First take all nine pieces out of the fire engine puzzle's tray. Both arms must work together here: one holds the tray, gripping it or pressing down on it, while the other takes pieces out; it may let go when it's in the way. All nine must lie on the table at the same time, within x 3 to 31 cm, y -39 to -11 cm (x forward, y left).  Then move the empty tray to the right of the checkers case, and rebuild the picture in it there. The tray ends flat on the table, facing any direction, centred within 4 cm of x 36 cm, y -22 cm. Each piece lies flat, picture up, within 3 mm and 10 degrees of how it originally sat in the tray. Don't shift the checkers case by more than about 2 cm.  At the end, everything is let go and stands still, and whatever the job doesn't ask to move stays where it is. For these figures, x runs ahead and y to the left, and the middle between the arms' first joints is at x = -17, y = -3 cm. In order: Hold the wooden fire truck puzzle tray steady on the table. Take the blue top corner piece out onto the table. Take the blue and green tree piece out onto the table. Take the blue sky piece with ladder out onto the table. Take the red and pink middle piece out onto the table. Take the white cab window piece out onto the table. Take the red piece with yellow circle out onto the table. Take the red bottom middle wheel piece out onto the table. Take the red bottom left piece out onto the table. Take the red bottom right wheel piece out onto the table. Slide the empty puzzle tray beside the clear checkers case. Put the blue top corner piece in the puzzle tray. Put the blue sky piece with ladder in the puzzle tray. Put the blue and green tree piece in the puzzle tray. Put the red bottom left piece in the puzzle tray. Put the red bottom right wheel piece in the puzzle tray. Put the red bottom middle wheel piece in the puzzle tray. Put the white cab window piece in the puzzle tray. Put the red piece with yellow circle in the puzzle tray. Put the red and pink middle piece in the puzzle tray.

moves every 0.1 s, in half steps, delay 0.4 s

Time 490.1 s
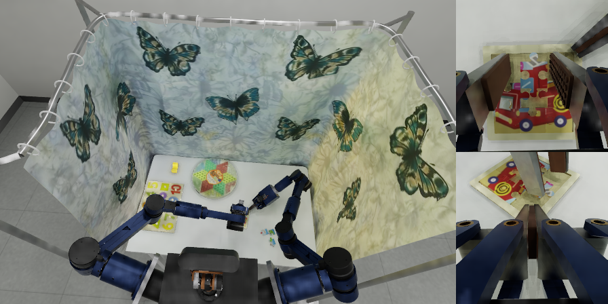C557 R538847380431564466456499590000 L526847380507594534598501478038

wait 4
L503500501501502497500
L504502500
L502504499
L503502498500502500500
hold
L502502499
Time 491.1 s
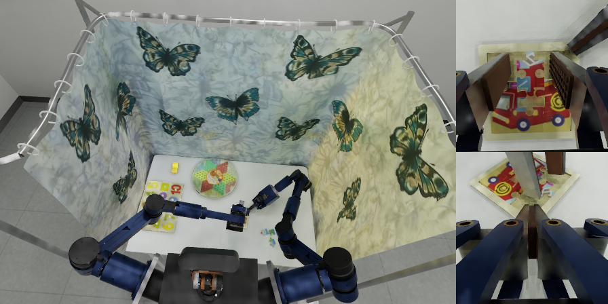C557 R538847380431564466456499590000 L527847379508594534597500477038

L500504500
hold
L500502500500500500495
L500502500500500500495
L499500498500500500495
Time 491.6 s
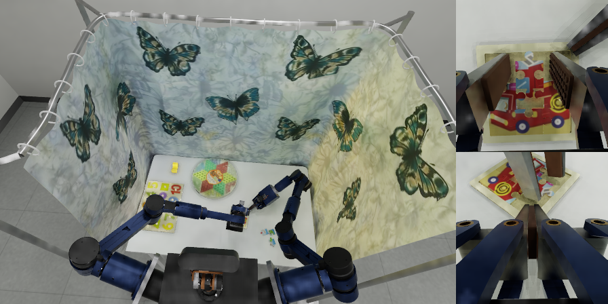C557 R538847380431564466456499590000 L527848379509594534597500476038

L500500500500500500495
L500500500500500500495
L500500500500500500495
L500500500500500500495
L500500500500500500495
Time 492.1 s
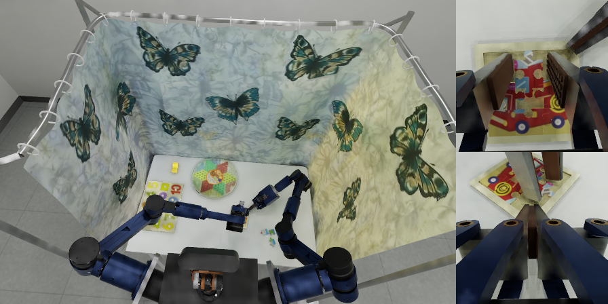C557 R538847380431564466456499590000 L527848379509594534597500476032

hold
hold
hold
hold
L500502500
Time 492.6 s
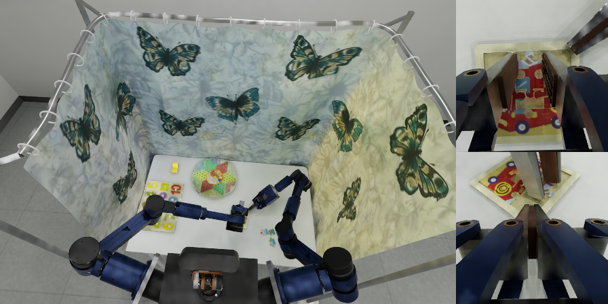C557 R538847380431564466456499590000 L527848379509594534597500476023

L500504500
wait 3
L500500500500500500495
L500500500500500500495
L500502500500500500495
L500500500500500500495
L500500500500500500495
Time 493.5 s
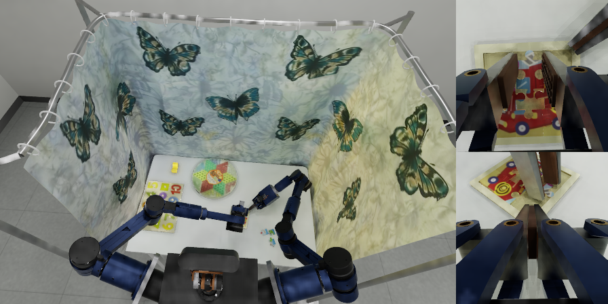C557 R538847380431564466456499590000 L527849379509594534597500476023

L500500500500500500495
L500500500500500500508
hold
hold
hold
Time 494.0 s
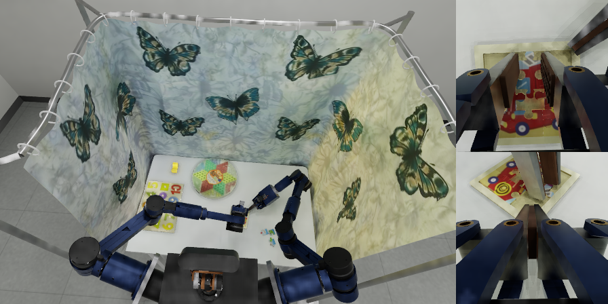C557 R539847380431564466456499590000 L527849379509594534597500476021

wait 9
L500496500
L500490500
L500482500
L501474502
L501470502
L501480502
L500492500
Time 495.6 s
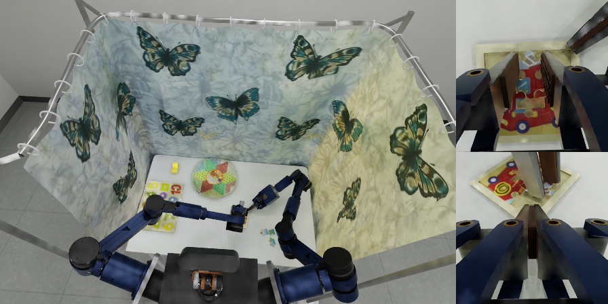C557 R539847380431564466456499590000 L527848379509594534597500475021

hold
hold
hold
hold
hold
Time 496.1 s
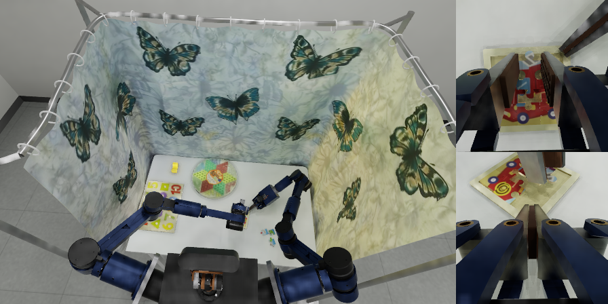C557 R539847380431564466456499590000 L528843379509594534597500475021

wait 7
L503500498498504501500
L513502487498510501500
L526504474498520501500
L539504461497530502500
L547504451497538502500
L556504443497544502500
L560504435496548500500
L562504429497550499500
